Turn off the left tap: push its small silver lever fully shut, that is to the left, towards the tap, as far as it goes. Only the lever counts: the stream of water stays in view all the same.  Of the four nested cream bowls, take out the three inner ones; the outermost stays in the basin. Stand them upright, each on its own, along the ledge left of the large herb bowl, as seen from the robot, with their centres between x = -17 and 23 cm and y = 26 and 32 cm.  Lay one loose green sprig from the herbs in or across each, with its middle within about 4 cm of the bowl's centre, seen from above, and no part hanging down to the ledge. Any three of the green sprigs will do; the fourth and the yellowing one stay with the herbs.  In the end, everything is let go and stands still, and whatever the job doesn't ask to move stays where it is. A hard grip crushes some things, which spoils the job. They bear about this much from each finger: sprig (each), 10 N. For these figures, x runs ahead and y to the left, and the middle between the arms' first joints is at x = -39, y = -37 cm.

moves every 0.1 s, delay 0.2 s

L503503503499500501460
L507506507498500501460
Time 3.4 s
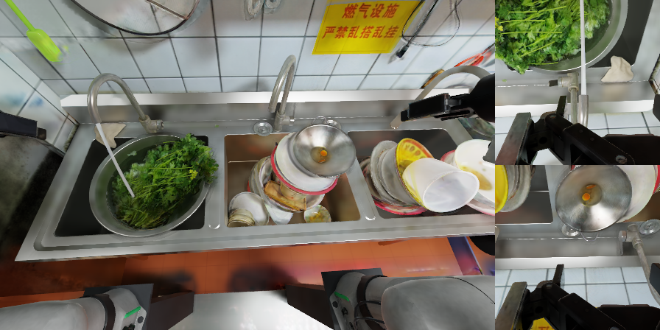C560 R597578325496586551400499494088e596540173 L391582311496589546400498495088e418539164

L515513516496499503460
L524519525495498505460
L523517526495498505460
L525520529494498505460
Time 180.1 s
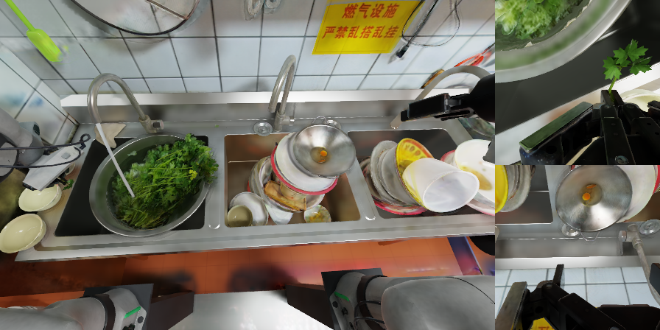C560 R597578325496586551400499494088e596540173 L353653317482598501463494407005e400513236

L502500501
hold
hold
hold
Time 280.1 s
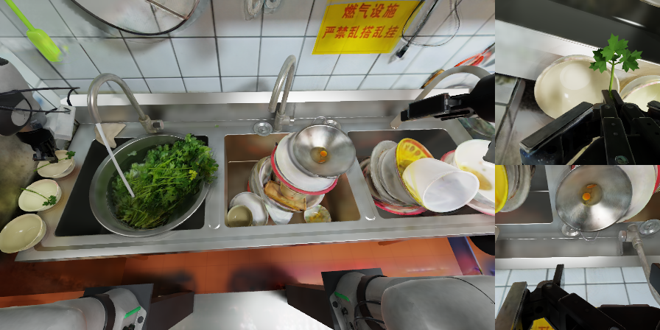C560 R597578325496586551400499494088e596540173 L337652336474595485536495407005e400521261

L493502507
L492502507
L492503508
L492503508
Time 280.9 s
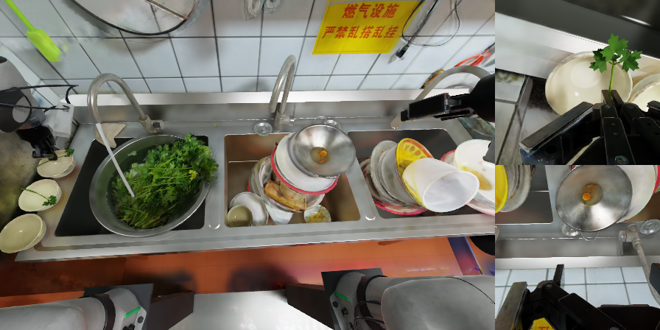C560 R597578325496586551400499494088e596540173 L334653340474595485537496407005e399523264

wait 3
L498502499
L497505499
L497505499
L497505500
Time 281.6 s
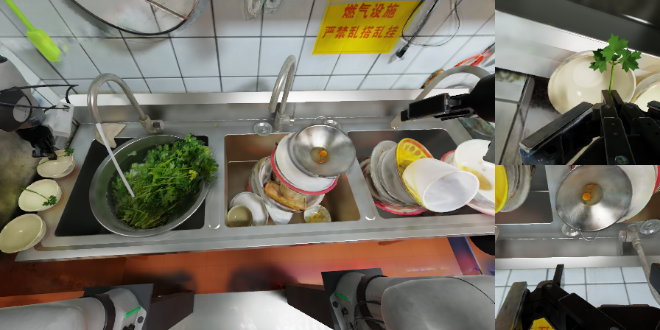C560 R597578325496586551400499494088e596540173 L333653340474595485536495407005e399524265

L498503501
L499501501
hold
hold
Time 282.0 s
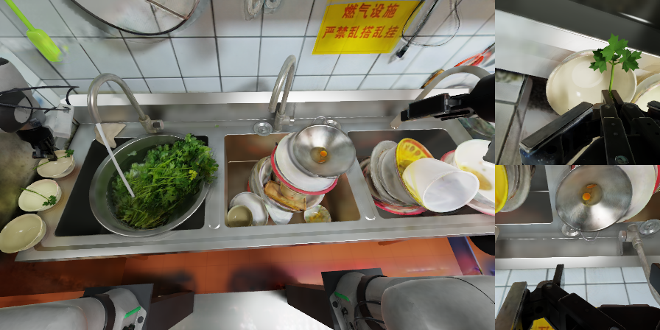C560 R597578325496586551400499494088e596540173 L332654340474595484537495407005e399524266

hold
L499502500
L499504500
L499504500
L499504501
L499503501
L499502501
L499502501
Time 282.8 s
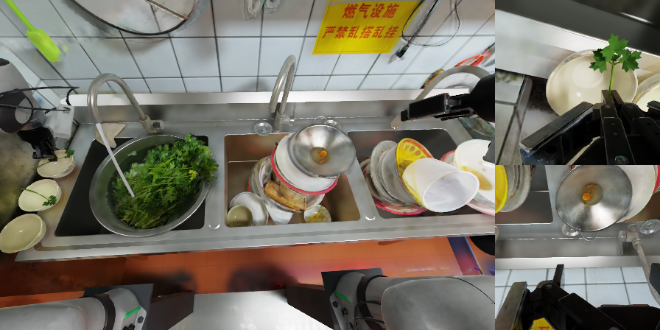C560 R597578325496586551400499494088e596540173 L332655340474595484537494407005e399525267

L499502501
hold
hold
hold
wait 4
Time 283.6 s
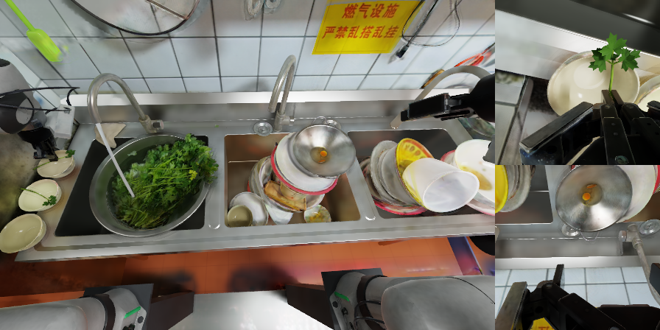C560 R597578325496586551400499494088e596540173 L332655340474595484537495407005e399525267

hold
L499500499500500500514
L499500499500500500512
L499500499500500500512
hold
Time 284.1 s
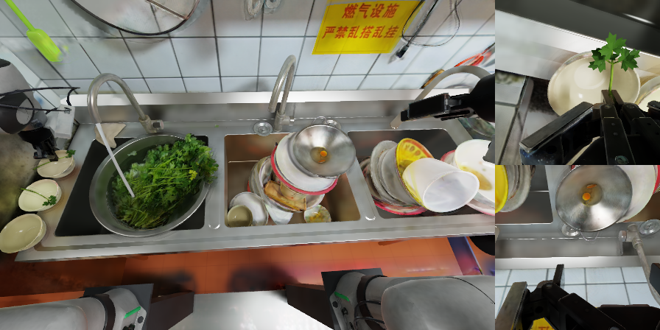C560 R597578325496586551400499494088e596540173 L332656340474595485536495407017e399525267

L503499500
L504498501
L504498501
L503498500
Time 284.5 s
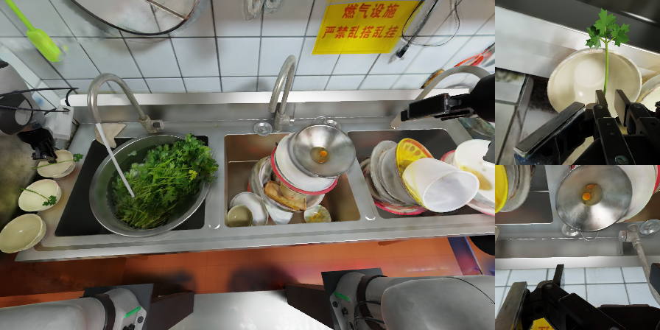C560 R597578325496586551400499494088e596540173 L331656340474595485536495407017e398525267

L502498500
L502498499
L502498499
L502498499
L501498499
L501498498
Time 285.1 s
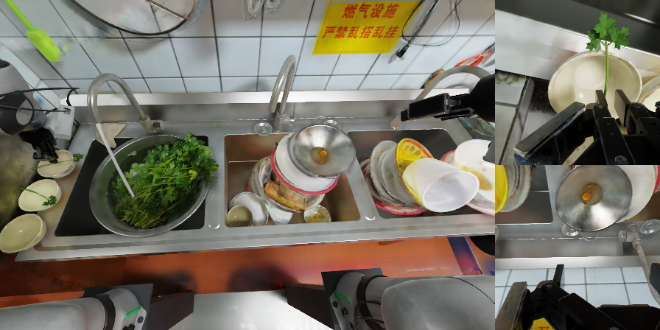C560 R597578325496586551400499494088e596540173 L332656340474595485536495407017e399525267

L500498498
L500498498
L500498499
L500498499
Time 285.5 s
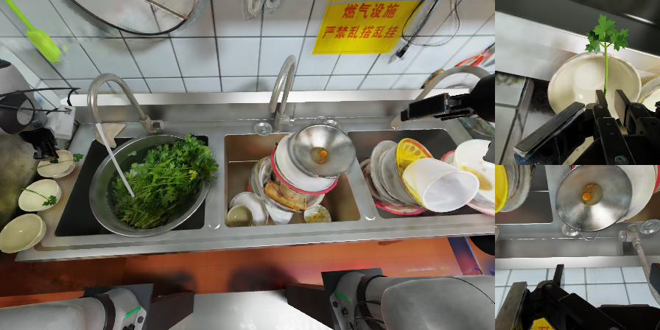C560 R597578325496586551400499494088e596540173 L332656340474595485536495407017e399525267

L500498499
hold
hold
hold
hold
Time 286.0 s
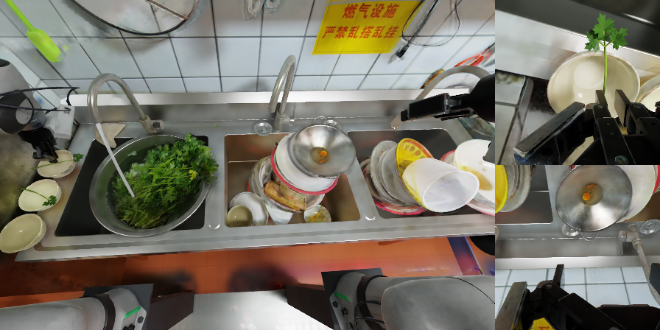C560 R597578325496586551400499494088e596540173 L332655340474595485537495407017e399525267

hold
L504500496500501499500
L508499493501502499500
L519496484502506497500
L529493477503509496500
L526492479503509496500
L529489475504512496500
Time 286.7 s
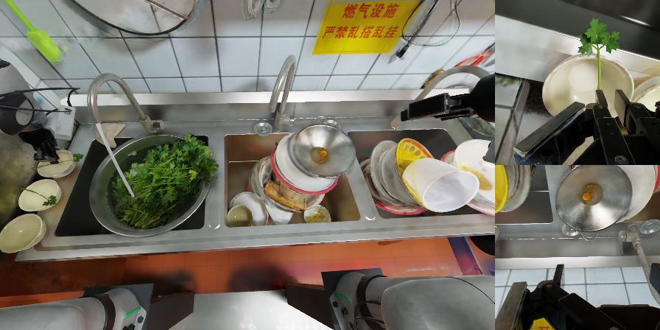C560 R597578325496586551400499494088e596540173 L336655337475596485535494407017e399523264

L531488473504514496500
L533488471504515496500
L538488470505516496500
L540488471505517496500
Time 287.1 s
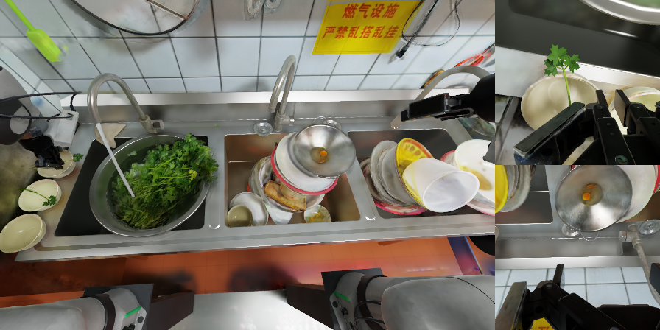C560 R597578325496586551400499494088e596540173 L343653331479597488529495404017e401519255

L539488474506516496500
L542490479505515496500
L544491484505515497500
L542493489505513498500
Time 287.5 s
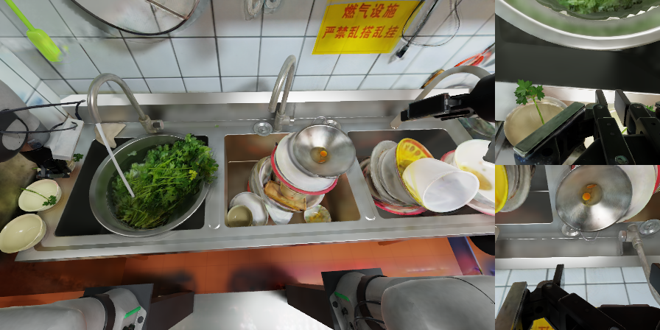C560 R597578325496586551400499494088e596540173 L355651323484598493518496402017e402514242

L543495496504512499500
L543498501504510500500
L542499505504509500500
L544500509504508500500
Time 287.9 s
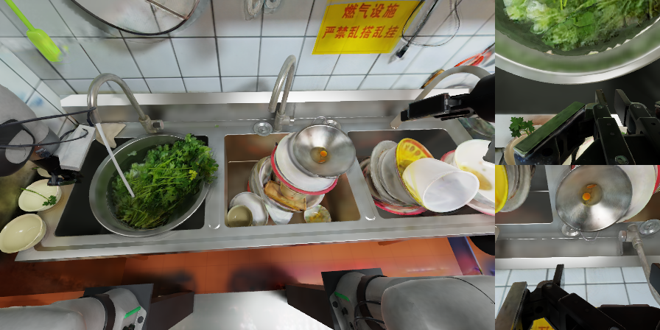C560 R597578325496586551400499494088e596540173 L370651318488599497507498400017e404513233

L545501511504506500500
L546502512504506499500
L547503513504505498500
L548504514504505498500
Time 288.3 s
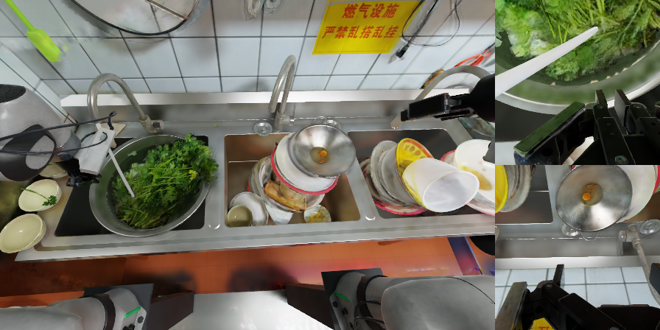C560 R597578325496586551400499494088e596540173 L384652320488599499500499400017e406512231

L546504515504504498500
L545507518505503499500
L545510521505501499500
L542512522505500500500
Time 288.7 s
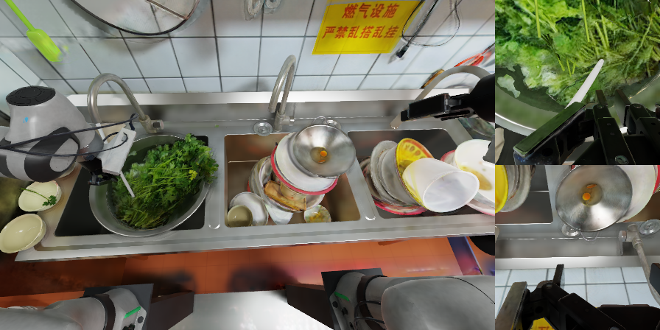C560 R597578325496586551400499494088e596540173 L396653322490599502495501400017e407512232

L542516524505500500500
L541519527505500501500
L538519529505500501500
L536519532506499502500
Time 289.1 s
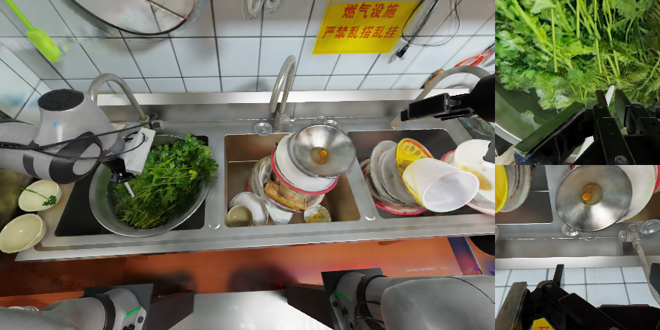C560 R597578325496586551400499494088e596540173 L411655326490599507495507400017e410513236

L532517532506500503500
L528516530506500503500
L523513526506501502500
L518512525508500502500
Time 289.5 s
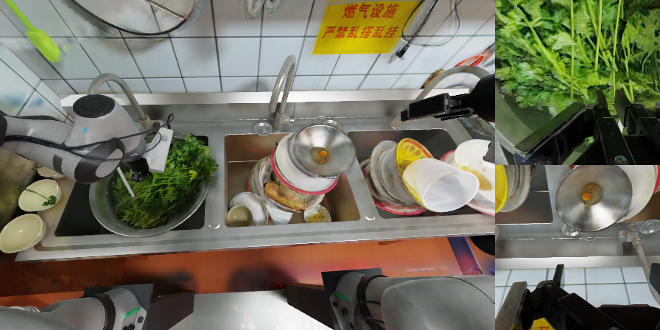C560 R597578325496586551400499494088e596540173 L421659332489599512498511401017e413514242

L514510523510499502500
L512509521511499502500
L510508517509500502500
L507510514505501501500
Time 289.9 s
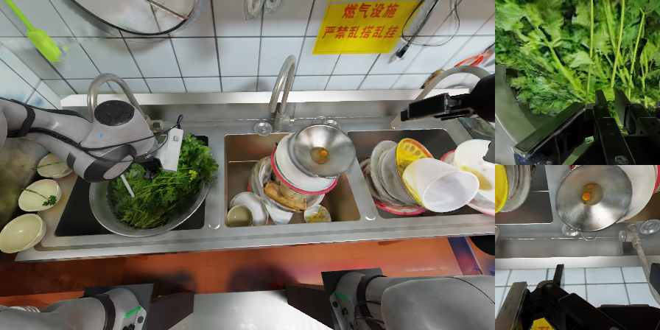C560 R597578325496586551400499494088e596540173 L425660335486597518499518402017e414515247

L505511513503501500500
L504513513
L503515513
L503514512
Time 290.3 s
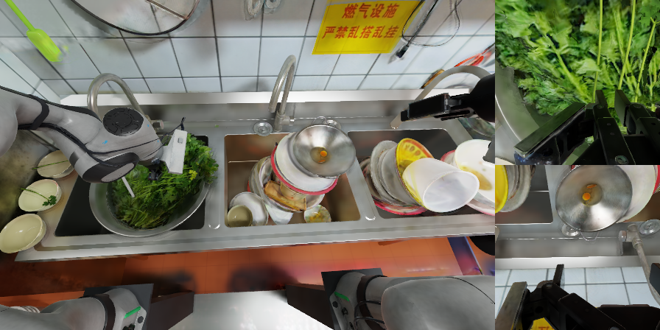C560 R597578325496586551400499494088e596540173 L426662337485596523500523403017e415516249

L503512511
L503509511
L503506510
L503505510
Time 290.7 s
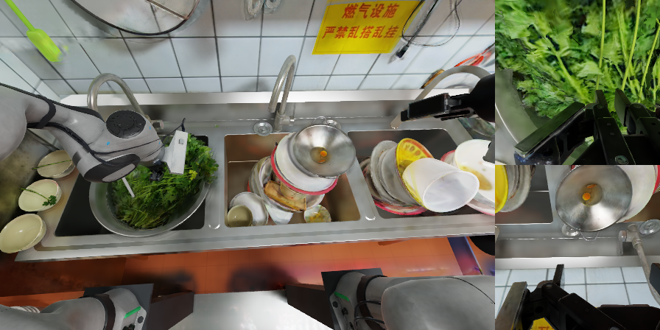C560 R597578325496586551400499494088e596540173 L426664338485596523501523403017e415516251

L503505509
L503505508
L502505505
L501504503
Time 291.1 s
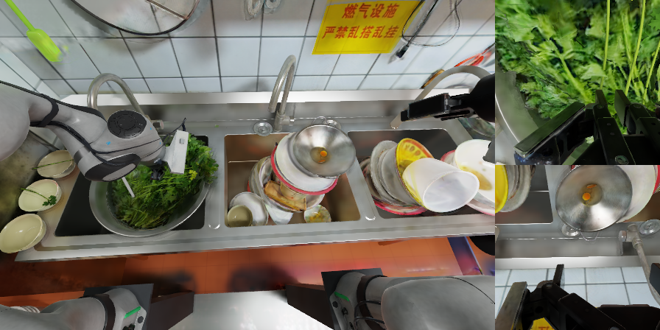C560 R597578325496586551400499494088e596540173 L427664339485596524499524403017e415517253

hold
hold
L499497499
L499497499
